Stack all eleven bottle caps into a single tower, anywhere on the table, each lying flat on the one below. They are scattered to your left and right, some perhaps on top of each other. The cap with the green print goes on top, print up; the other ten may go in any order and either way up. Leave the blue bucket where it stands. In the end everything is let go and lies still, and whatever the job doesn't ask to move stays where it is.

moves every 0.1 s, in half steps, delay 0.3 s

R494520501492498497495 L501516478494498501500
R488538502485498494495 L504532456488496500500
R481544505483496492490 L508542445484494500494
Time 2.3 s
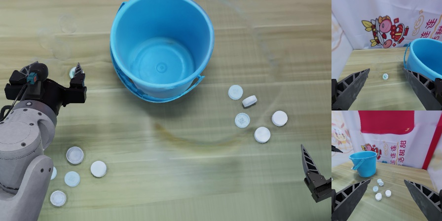C575 R571727300461527588592501540079e590676173 L447729333504560580600498497079e422712209

R479544507485496492492e502526512 L507544440484492500494e486484468
R479544507485496492500e500530514 L509544439484494500492e474476468
R487526506490498497500 L504532458488498502495
R489528506491498495494 L506532460488498500490
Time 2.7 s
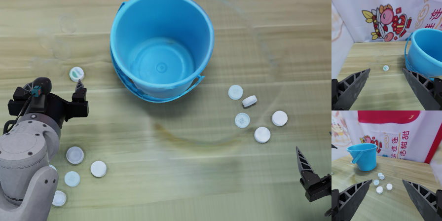C575 R569736300462541583591500542067e592678175 L448737323500567574600497503074e423712204

R487542506485498492494 L505538448486496500492e483482477
R481544505483496492495 L507544438484494500500e477476475
R487528506489496494500 L504532456488496502500
R487530506489496494491 L506532456488496500494
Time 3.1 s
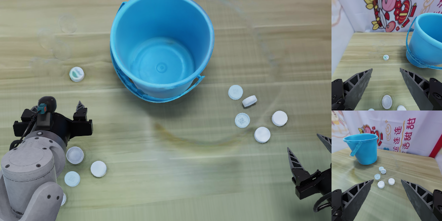C575 R566744300463550578591501542062e593682178 L449744313498574567600498506062e421709199

R487540504487498492492 L507536451486496498494e478478485
R485536506487496492500 L509538449486496498500e469472490
R487530506489496494500 L502530458490498503500
R493516507497498495500 L504518472492500501500
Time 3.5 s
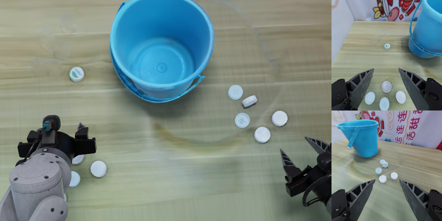C575 R563752301465560572590501544052e596685182 L450752304496580559599498510056e418706196

R493514503497500495494 L503516478494498499494e479484503
R494518501492500497494 L503516480494498499494e475480506
R493516503494498497500 L501514480
R495514505496498497500 L500510486496498501500
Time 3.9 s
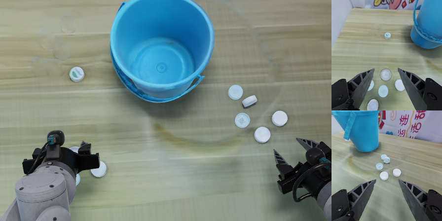C575 R562757301466565568589500545050e598688186 L450756297494584555599499512053e415703194

R497512504496498497500 L502510484
R497508504 L504508488e485488506
R498508502496500497500 L502508488496500499500e481486507
R498510502 L499506490
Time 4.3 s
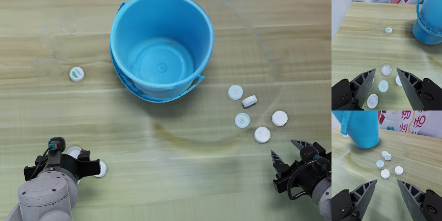C575 R560760302466568565589501546047e598690188 L450759294493585552599500513050e412701195

R497506504498498498500 L499504494498500500500
R500508502 L501506492
R500504502 L501504494
hold
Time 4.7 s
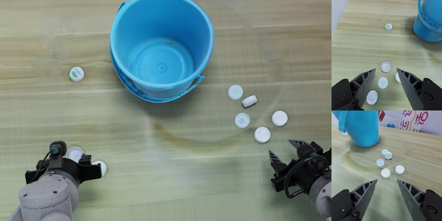C575 R560761302467570563589501546047e599691189 L451760292493586550599500513050e411699195

hold
hold
L499522508
L498538514
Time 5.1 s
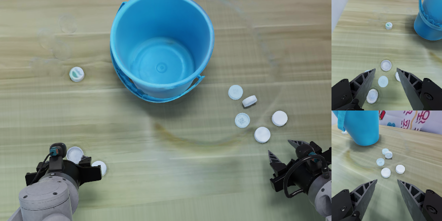C575 R560762302467570563589500546047e599691189 L451761291493586550599500513050e411699195

L498530512
L500522512
L500524514
L498524512
L499518510
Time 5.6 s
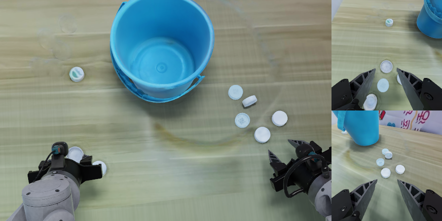C575 R560762302467570563589500546047e599691190 L450766293493587550599500513050e411701196

L501514510
L501510506
L501508506
L501510508
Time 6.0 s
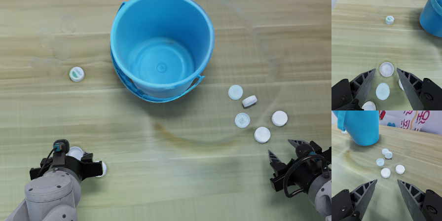C575 R560762302467570563589500546047e599691190 L450771295493587550599500513050e412702198

L501512510
L501508508
L501504504500498500494
L502502502500498500494
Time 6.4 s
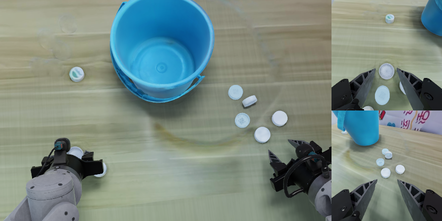C575 R560762302467570563589500546047e599691190 L450773297493587550599500513050e413703199

L500500502500500500488
L499500504500500500488e493496505
L500500502500500500488
L498500502500500502488
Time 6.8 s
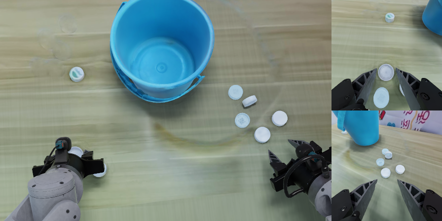C575 R560762302467570563589500546047e599691190 L450774297493587549599500513041e413704199

L498500502500500500488
L498500502500500500494
L498500500500500500494
L498480500500500500494
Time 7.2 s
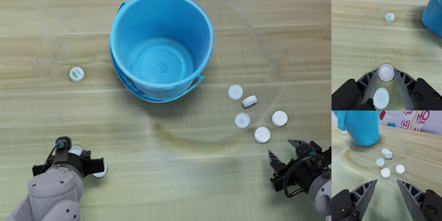C575 R560762302467570563589500546047e599691190 L450773297493587549599500513035e413703200

L498460502500500500504
L512454502502504502500
L526458500502508502500
L553472497500518498500
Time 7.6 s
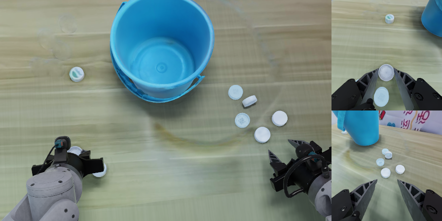C575 R560762302467570563589500546047e599691190 L450770297494587549599500513035e412703200

L571480498500524498500e496504528
L557488498500518500500e492502527
L553494499502518500500
L565500499500524500500
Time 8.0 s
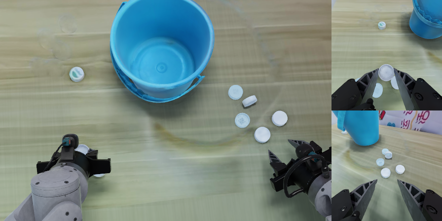C575 R560762302467570563589500546047e599691190 L457764296498587550600500505035e412703201

L571500496500524498500
L569502498500522498500e504510539
L574508494500524500500e503510547
L565506499502524502500
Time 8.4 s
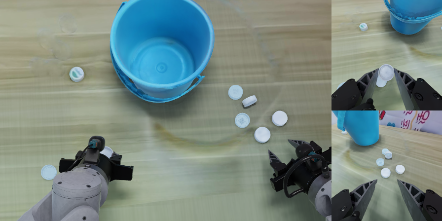C575 R560762302467570563589500546047e599691190 L471764296506587550599500488035e413705207

L565508499500522500500
L563508499500520500500
L555508498500518500500e504504545
L545508498500514498500e495496548
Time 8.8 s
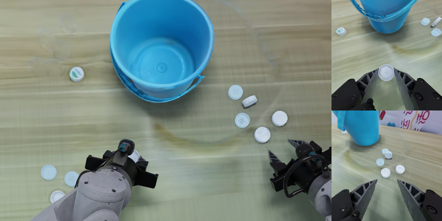C575 R560762302467570563589500546047e599691190 L485765294514587548596500471035e414708215

L518504505502508502500
L516504502500508502500
L520504501500508500500
L522504501500508500500e495494532
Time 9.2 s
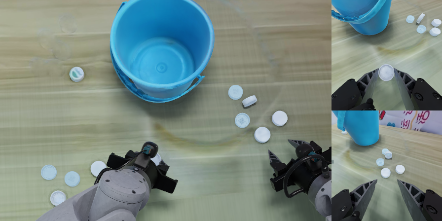C575 R560762302467570563589500546047e599691190 L493767294519587546593499463035e416709221

L518504501e493490533
L509502505504504503500
L512502502502506500500
L514502500
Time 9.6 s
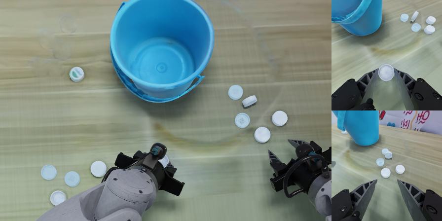C575 R560762302467570563589500546047e599691190 L498768293521587545591499458035e416709225

L514502502500504500500
L510502501e494490527
L504500501e490488525
L495500505
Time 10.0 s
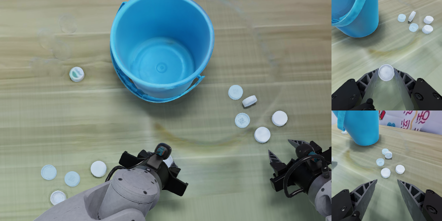C575 R560762302467570563589500546047e599691190 L500768293523587545589500455035e416708228

L497500504
hold
hold
hold
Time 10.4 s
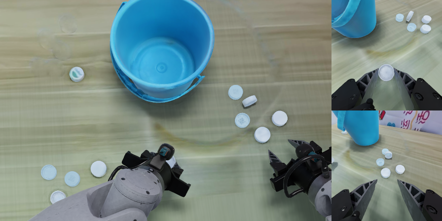C575 R560762302467570563589500546047e599691190 L501769293523587544589499454035e415707230

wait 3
R488518514 L508506517
R478532525 L516510533
R483522522 L515506524
R487518522 L510506516e503496525
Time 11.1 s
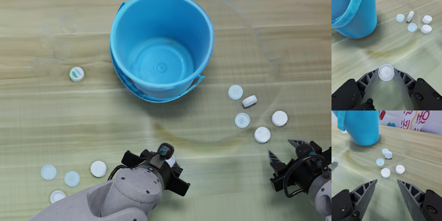C575 R559763302467570563589500546047e599692190 L501769294523587544589500455035e416707231

R487522520 L508510511e500492526
R487520520 L506508511
R488514516 L507506507
R490512515 L505506505
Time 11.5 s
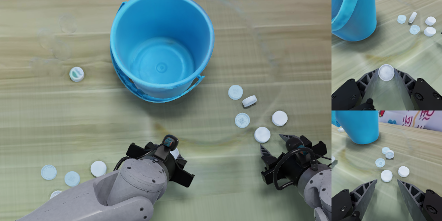C575 R556768307467571563588500547047e598698195 L503771299522587545589500455035e418708235

R493510509 L503504505
R495508507 L504504503e498492514
R495506507 L504504503e496492516
R495506509 L500504502
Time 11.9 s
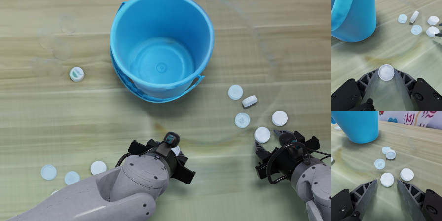C575 R554771310467571563588500547047e597701198 L503773300522587544589500455035e418708237

R495508509 L498504500
R495506507 L500504498
R497504504500502500494 L500504500500502500514
R498502502500502500494 L500502500500502500512
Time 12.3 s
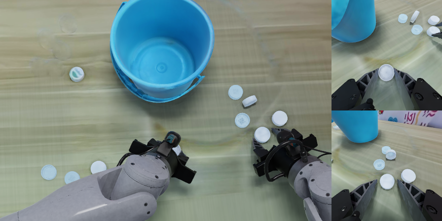C575 R553773311467571563588500547047e596702199 L504773300523587544589500455035e418707239

R498500500498500500488 L500500500500500500506
R498500500500500500488
R498498502500500502488
R498498502500500502488
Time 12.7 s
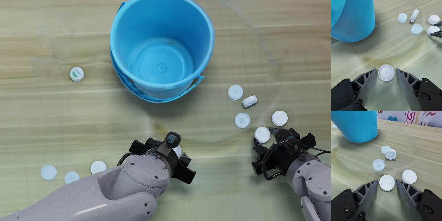C575 R553774311468571562589500546037e596703200 L504774300523587544589500454046e418707239

R498498502500500500494
R500498500500500500494
R498476500500500500494 L497484495
R496454499502500500504 L495466491498496502500
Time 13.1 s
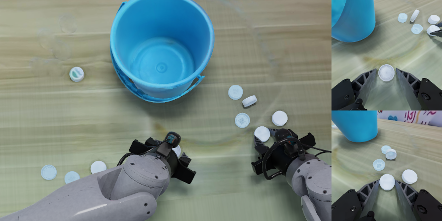C575 R553773312468571562589500546033e596703200 L504774300523587544589500454046e418707239

R479450495502496502500 L480460487495490503500
R464458487500494502500 L470460484494488501500
R444472480500490500500 L452474481492484503500
R431486476500488500500 L442484482492482503500
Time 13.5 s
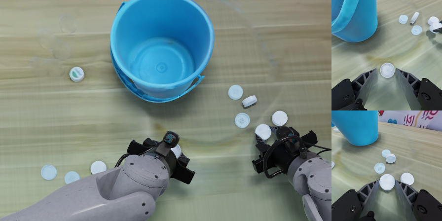C575 R552767311467571562588500547033e596702199 L502769298520588543591500458046e417706238

R431492474500488502500 L442488482492484503500e465474489
R430492478502490502500 L440492483492484503500e465470491
R428496478502490502500 L437492489491484505500
R425498475499488504500 L435494487491482505500
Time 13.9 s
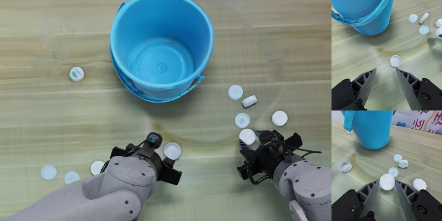C575 R541764307464572560585500552033e596702199 L493765295514591540595499467046e413704234

R450496485500492502500 L459496490496488501500
R449496487502492502500 L459498488494488501500
R442498484502492502500 L452498485492486501500
R440500481500492502500 L447496488493486503500
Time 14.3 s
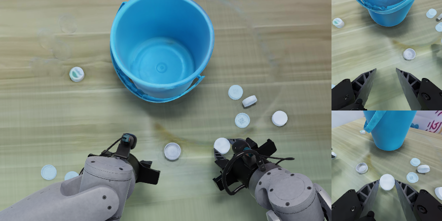C575 R527764302459571556581500559033e594704200 L480764292507593535598501479046e406698231

R450498485500492502500 L457498488494488501500
R471498492 L475498494496494499500
R477500495 L480498495498496500500
R475502492500498500500 L482498495498494500500
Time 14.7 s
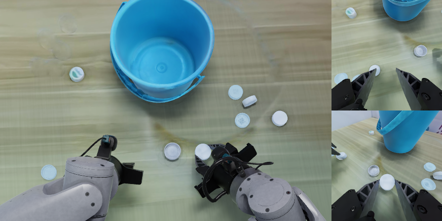C575 R518764299455571554577500564033e592706201 L472764289504595530599500488046e403695228

R473500492 L483498493496494499500
R480500495500496500500 L484498496
R482498495 L486498498498498500500
R486498496 L490500497498496500500e491486505
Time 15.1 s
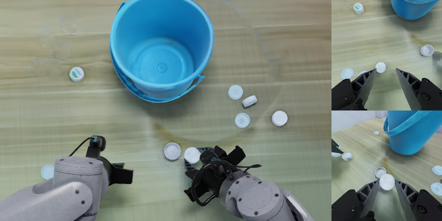C575 R513764297454571553576500565033e591708202 L467763288502596528600500492046e400692227

R486500496 L492500497e493486507
R486500498500498502500 L490498499500498500500
R486500496 L492498499
R490498497 L494498499498498500500
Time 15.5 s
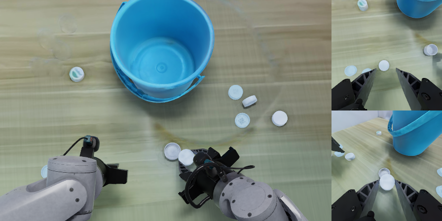C575 R510764296453571553575500567033e590708202 L465763287501596527600500495046e399690226

R494498499 L498496500
L497496504
L499498504
hold
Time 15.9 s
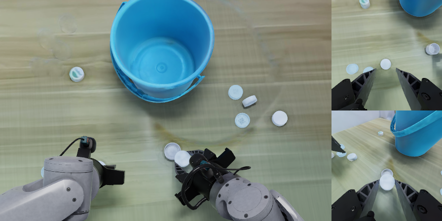C575 R508765295452571552574500567033e589709202 L463763286501597525600500496046e398688226

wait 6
R488506512 L499516506
R478510523 L499530510
R478508523 L501528504
R486508516 L504526499
